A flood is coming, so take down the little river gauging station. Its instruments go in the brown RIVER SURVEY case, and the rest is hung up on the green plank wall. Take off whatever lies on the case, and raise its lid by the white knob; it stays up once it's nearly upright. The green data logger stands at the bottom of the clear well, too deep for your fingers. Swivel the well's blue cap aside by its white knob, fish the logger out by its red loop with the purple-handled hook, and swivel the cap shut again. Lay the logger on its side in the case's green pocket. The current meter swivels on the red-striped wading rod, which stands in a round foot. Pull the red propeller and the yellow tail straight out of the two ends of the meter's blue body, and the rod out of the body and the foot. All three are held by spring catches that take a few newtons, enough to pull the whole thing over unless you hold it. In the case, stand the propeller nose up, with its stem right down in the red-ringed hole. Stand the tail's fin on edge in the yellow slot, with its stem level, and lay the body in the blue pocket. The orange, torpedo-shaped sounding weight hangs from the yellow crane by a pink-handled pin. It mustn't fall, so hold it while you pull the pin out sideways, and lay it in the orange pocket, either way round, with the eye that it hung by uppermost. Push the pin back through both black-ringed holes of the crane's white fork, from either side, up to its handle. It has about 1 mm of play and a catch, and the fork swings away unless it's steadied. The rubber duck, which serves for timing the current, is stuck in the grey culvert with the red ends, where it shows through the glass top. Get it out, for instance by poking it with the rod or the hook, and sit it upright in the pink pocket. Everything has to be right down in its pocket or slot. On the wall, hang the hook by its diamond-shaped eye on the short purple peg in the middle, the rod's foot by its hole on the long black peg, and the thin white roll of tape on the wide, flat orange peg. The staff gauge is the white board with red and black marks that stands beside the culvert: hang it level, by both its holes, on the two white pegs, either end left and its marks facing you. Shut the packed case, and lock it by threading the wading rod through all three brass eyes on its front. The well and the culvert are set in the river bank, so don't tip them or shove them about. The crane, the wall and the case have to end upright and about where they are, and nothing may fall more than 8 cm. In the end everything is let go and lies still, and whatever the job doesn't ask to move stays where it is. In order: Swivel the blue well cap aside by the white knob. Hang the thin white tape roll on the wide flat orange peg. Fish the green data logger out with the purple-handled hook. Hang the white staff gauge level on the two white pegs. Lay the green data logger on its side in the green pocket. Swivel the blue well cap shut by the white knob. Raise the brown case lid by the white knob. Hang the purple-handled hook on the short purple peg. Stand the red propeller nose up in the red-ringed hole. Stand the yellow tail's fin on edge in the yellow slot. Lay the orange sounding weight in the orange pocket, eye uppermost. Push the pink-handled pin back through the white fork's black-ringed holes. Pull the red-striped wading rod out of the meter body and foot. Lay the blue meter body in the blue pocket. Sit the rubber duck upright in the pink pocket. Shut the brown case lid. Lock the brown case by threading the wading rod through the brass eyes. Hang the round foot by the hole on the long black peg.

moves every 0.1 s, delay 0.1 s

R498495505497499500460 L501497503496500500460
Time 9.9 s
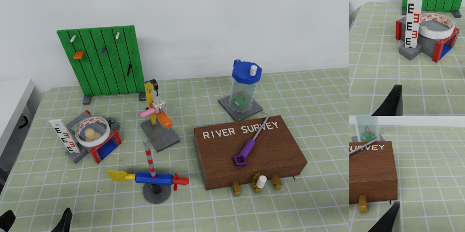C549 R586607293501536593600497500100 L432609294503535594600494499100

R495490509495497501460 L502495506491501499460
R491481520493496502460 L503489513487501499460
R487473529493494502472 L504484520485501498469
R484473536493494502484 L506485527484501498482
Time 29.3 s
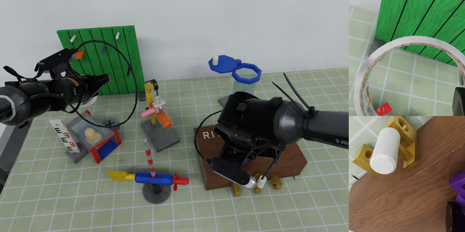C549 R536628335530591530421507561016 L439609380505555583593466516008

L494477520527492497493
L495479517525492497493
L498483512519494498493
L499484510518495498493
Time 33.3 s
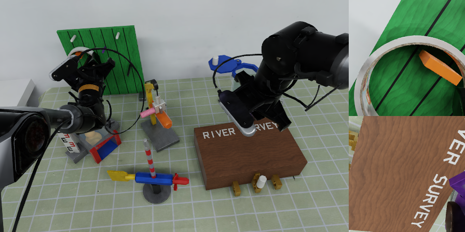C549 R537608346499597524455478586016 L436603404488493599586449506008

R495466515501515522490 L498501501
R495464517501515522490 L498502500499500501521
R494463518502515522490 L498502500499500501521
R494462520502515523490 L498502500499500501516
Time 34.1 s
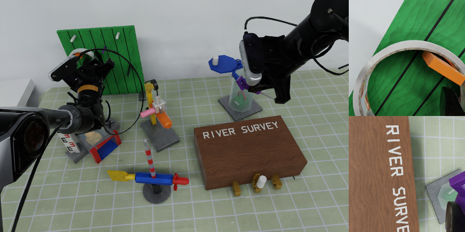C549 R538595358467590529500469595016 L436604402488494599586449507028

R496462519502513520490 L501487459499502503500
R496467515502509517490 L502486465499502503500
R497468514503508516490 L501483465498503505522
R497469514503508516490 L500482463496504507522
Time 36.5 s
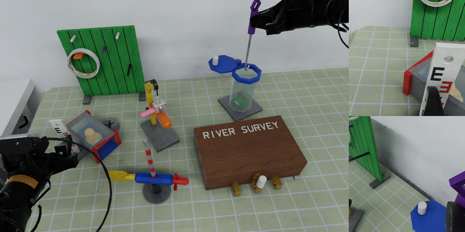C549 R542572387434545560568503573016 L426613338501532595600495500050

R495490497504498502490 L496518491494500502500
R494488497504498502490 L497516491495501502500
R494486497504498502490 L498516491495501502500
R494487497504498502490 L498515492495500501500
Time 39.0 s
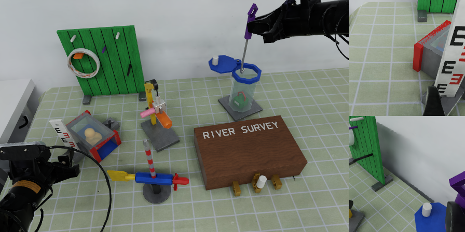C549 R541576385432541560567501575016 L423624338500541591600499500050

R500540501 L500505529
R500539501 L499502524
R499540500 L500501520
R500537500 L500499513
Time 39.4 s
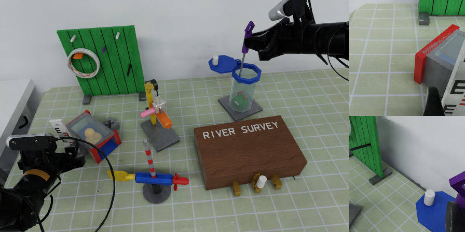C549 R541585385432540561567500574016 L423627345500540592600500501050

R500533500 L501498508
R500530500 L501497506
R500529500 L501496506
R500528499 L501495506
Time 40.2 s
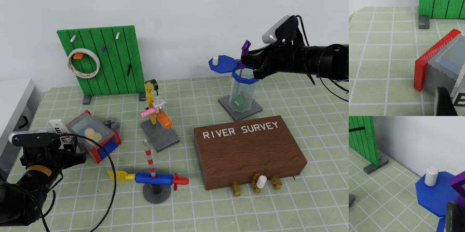C549 R541597386433540562568499573016 L423627348500539592600500500028

R500513498 L500499500500500500473
R500513498 L500499500500500500473
R500512498 L500499500500500500473
R502510500
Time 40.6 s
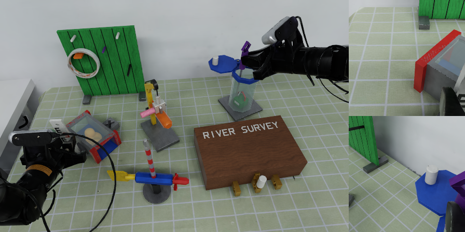C549 R541598385433541562568500573016 L423627348500539592600500500028

R505506503
R507503505
R507500506
R508497507
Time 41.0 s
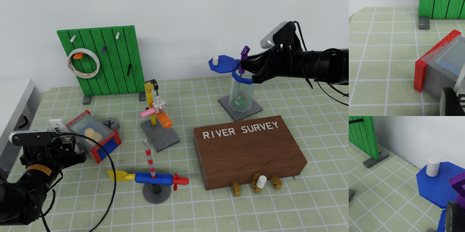C549 R542601386434543561568501573016 L423627348500539592600500500028

R509495508
R508496507
R506496505
R504496503
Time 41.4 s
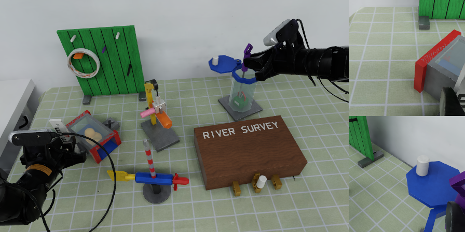C549 R544601388434543562569501573016 L423627348500539592600500500028

R502496502
R501493501
R501489500501500500490
R500486500
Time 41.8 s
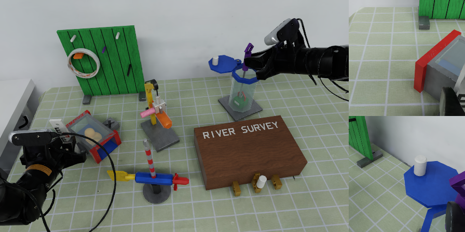C549 R544601388434543562569501573016 L423627348500539592600500500028

R500483500
R500480500
R500479500
R500476500
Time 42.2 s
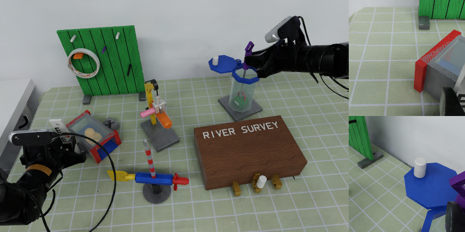C549 R544599388434543561569502572016 L423627348500539592600500500028

R500473500
R500467500
R500462499
R499458498503498501490
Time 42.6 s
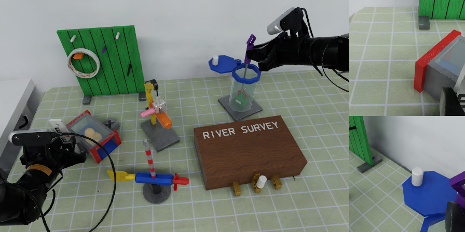C549 R545593389435544562570502572016 L423627348500539592600500500028

R499457497502498501490
R499458497
R499458497
R500458497
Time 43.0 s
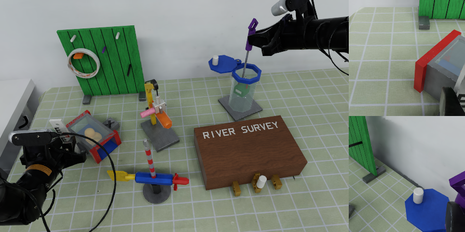C549 R544584389433543561568502573016 L423627348500539592600500500028

R501458497
R502459498
R503461498
R502471498
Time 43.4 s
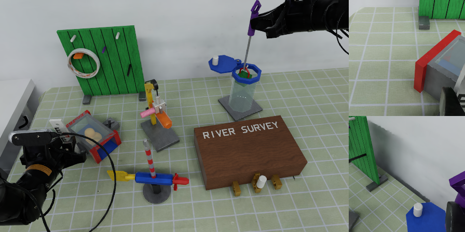C549 R543573389433542561568502574016 L423627348500539592600500500028

R503475498
R504477499
R504476499
R504478500501502500490
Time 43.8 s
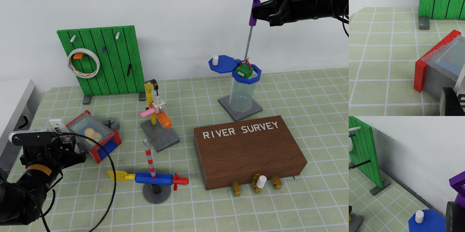C549 R543566388432542560567502574016 L423627348500539592600500500028

R504484500
R505486501
R504487500
R503485500
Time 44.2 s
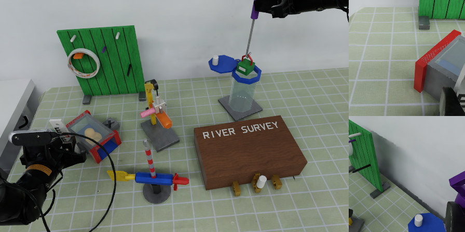C549 R543563388433542560568502574016 L423627348500539592600500500028

R503486501
R504488501
R504492501
R504494501
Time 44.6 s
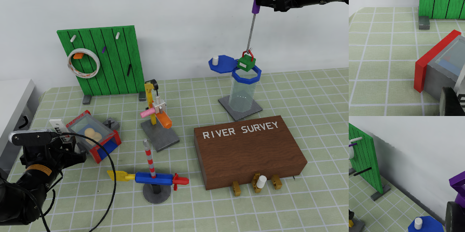C549 R543560388432542560567502574016 L423627348500539592600500500028

R504495502
R504495502
R504495502
R504495501
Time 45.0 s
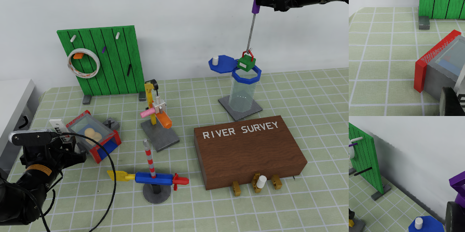C549 R543560388432542560567502574016 L423627348500539592600500500028

R503495501
R503497501
R502497501
hold
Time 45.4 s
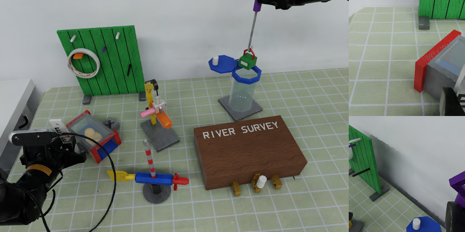C549 R544559388433542561568502573016 L423627348500539592600500500028

hold
hold
hold
L500491500
L499481501
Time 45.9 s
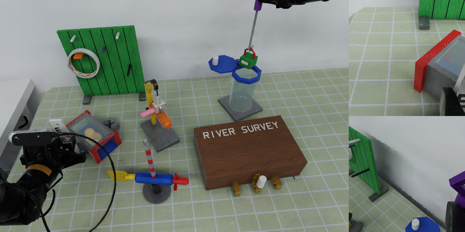C549 R544559388433542562568501573016 L423626348500539592600500500028

L499471501
L499465501
L500466502500500503490
L500472503499500507490
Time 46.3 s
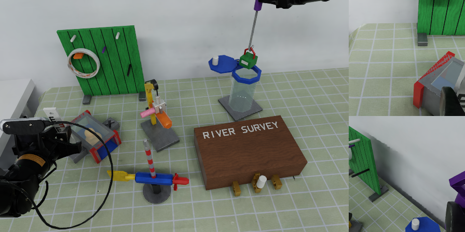C549 R544559388433542562568501573016 L423616349500537593600501500028

L501482507499500514490
L501487512499500519490
L501491516499501523490
L501492518499501524490
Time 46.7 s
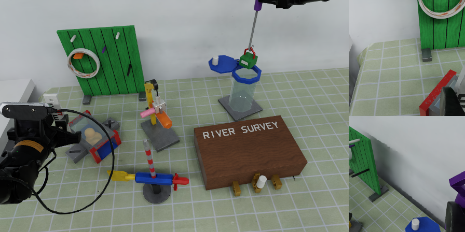C549 R544559388433542562568501573016 L424608352495536593599516499028

L502493520499500525490
L503496521498500525490
L504497522498500525490
L504495523498500524490
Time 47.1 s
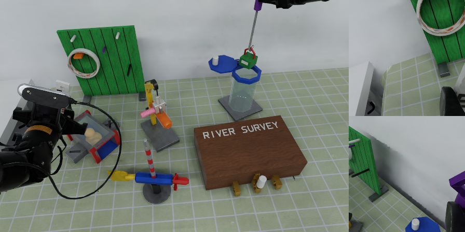C549 R544559388433542562568501573016 L426604359487532594590544497028

L505493524499499524490
L505491524499499525490
L506489524499498525490
L507488523498498525490
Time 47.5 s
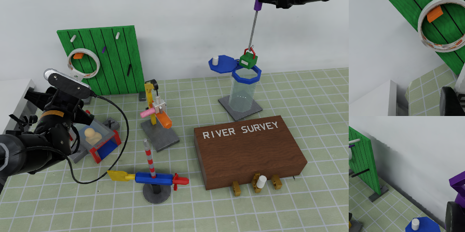C549 R544559388433542562568501573016 L429599368479527594572569496028

L508487523498498525490
L508487523497497525490
L509487523497497525490
L510487523496497525490
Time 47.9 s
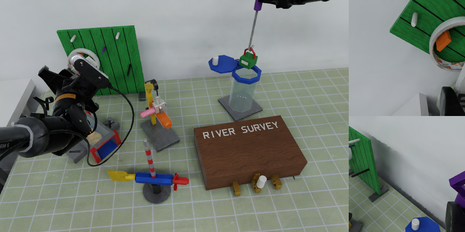C549 R544559388433542562568501573016 L432594375472521594553584497028

L510487523496496525490
L511487524496496525490
L512486523496495525490
L513486523495495525490
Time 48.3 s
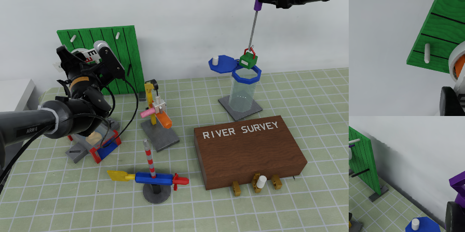C549 R544559388433542561568501573016 L437588383464515592528596496028

L511489521495496521490
L508494518496497516490
L505498515497498511490
L504500512497498507490
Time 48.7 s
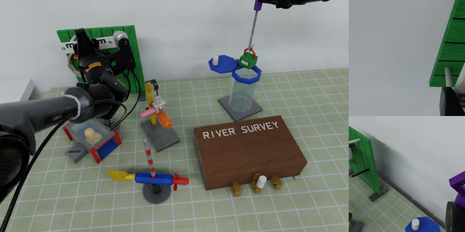C549 R544559388433542561568501573016 L441583390458509590506600493028

L502502511498499504490
L501503510
L500505510
L499506510
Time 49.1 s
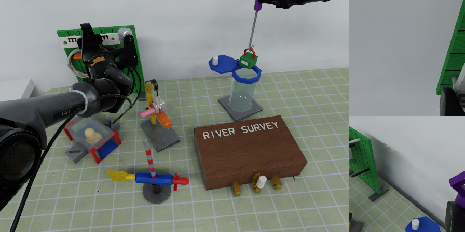C549 R544559388433542561568501573016 L442582393457507590501600493028

L499506510498500501490
L499507509
L498507506
L499507504
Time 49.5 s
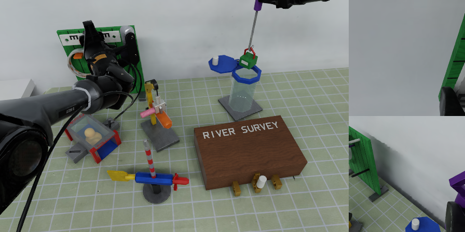C549 R544559388433542561568501573016 L442582396456507590500600493028

L499507503
L499506503
L499506502
L499505502
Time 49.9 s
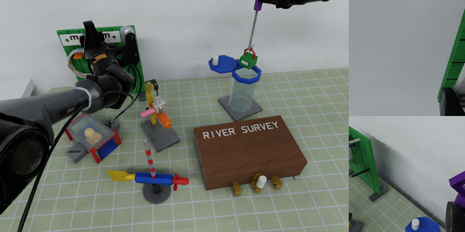C549 R544559388433542561568501573016 L442583396456507590500600492028

L500503501
hold
hold
hold
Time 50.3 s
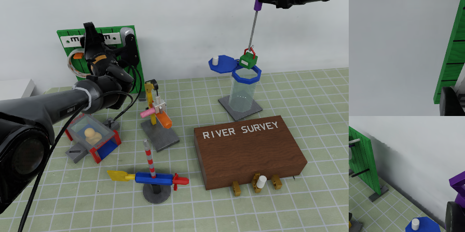C549 R544559388433542561568501573016 L442584397457508590500600491028

hold
L501501500
L502501500499502500490
L502502500
L502503500
L500502500
L499501501
L499502501
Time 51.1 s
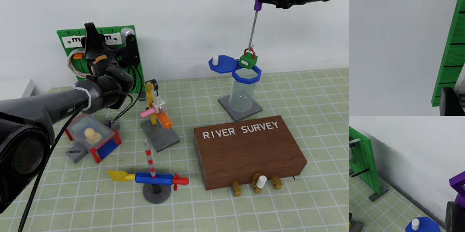C549 R544559388433542561568501573016 L442585397458509590501599490028

L500502502
L500501502
L501500502
L501499502
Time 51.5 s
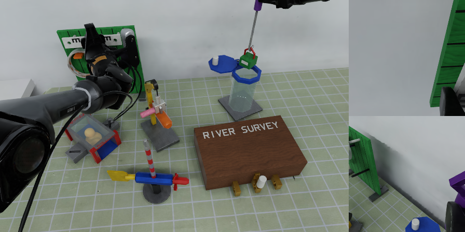C549 R544559388433542561568501573016 L442586397458510590500599489028

L500499502
L500499503
L500500503
L501499504
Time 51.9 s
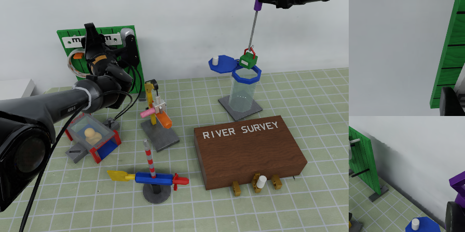C549 R544559388433542561568501573016 L442586398458510590501599490028

L500499504
L500499505
L500500506
L500500506
